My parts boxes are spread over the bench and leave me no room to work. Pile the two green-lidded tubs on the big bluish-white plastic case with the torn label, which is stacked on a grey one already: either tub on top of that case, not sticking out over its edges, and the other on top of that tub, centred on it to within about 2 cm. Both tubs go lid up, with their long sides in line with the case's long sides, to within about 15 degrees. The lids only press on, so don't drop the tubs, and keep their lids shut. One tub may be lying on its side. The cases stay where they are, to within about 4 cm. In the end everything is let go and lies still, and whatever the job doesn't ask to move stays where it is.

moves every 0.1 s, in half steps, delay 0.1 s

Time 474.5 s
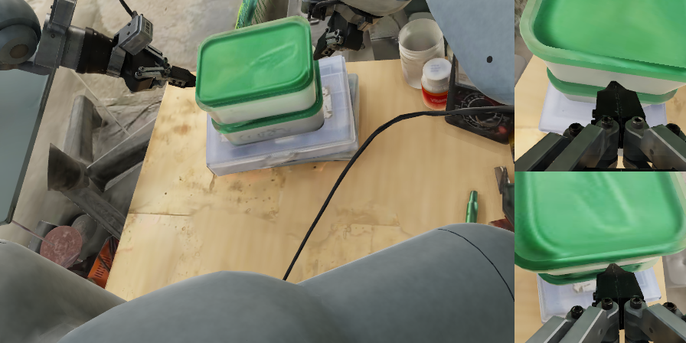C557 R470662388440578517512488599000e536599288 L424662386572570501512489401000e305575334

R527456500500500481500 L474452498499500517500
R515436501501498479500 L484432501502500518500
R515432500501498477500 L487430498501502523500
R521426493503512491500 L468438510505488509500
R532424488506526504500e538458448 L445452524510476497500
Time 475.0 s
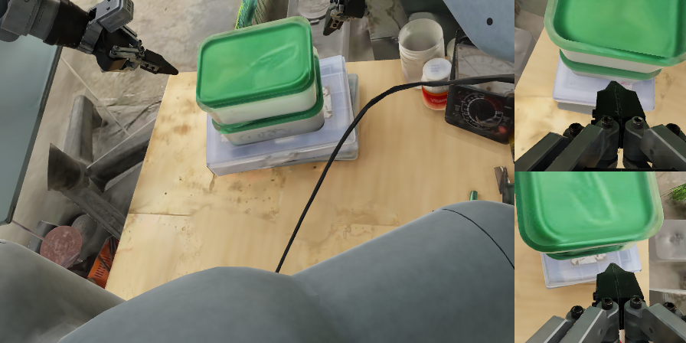C557 R476649389454587518511486598000e539590289 L417649387559580502516490402000e303566333

R544426486507530508540e541460432 L422470525507470496540e439480435
R539426485507528508540 L433464521508470493540e446478437
R527438487505524509540 L442470516509476495540
R525450488504520507540 L453476511505482496540
R515468489501514504540 L472482505504488499540
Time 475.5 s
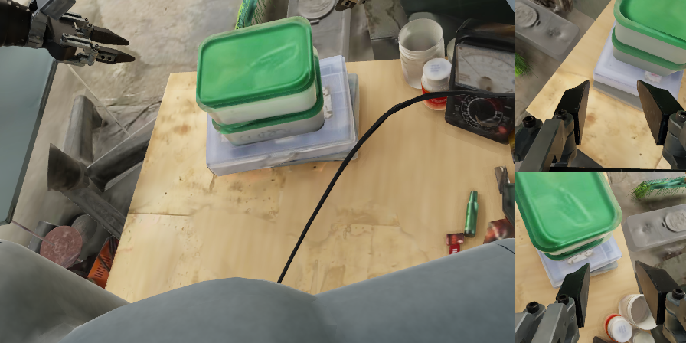C557 R486631386454582534537483591047e547583275 L400641394560577523540496408047e290562319

R510480493501508502540 L481486506504492499540
R501492497501504502533 L496492499502498499532e496486493
R504498499500502500519e504488492 L497496499500498500519e499486498
R501502497500500500508e503490495 L501498496500500500508
L501500496
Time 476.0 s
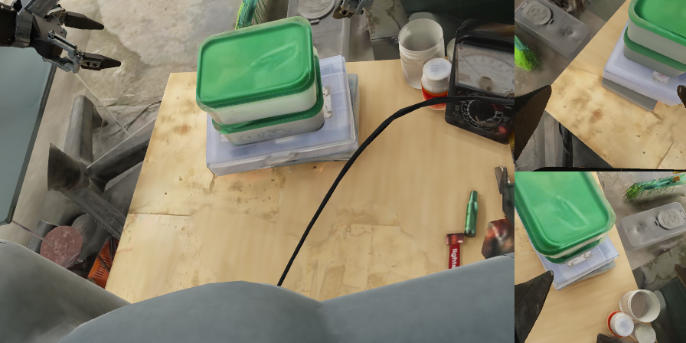C557 R488628385454581537542483589100e548581272 L397639396559576527545497411100e288561316

hold
hold
hold
hold
hold
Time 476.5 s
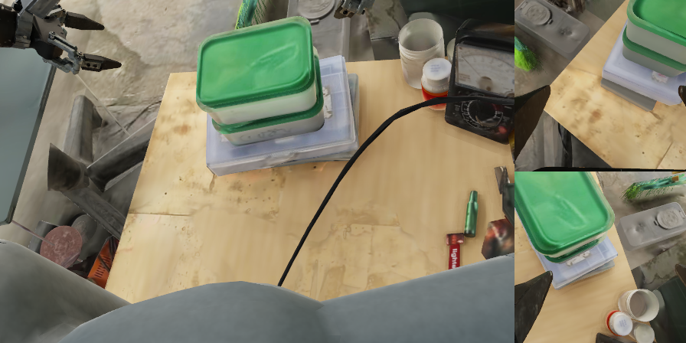C557 R488627385454581537542483589101e548581271 L397639395559576527545497411101e288561316

hold
hold
hold
hold
hold
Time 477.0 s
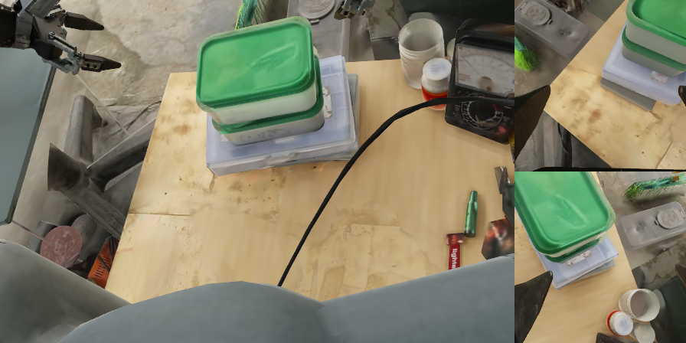C557 R488628385454581537542483589101e548581271 L397639395559576527545497411101e288561315

hold
hold
hold
hold
hold
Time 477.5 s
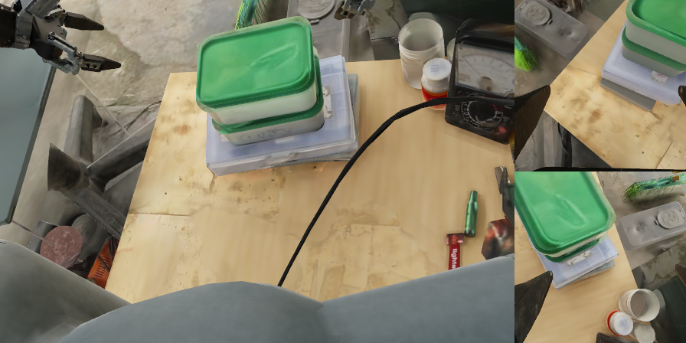C557 R488628385454581537542483589101e548581271 L397639395559576527545497411101e288561315

done
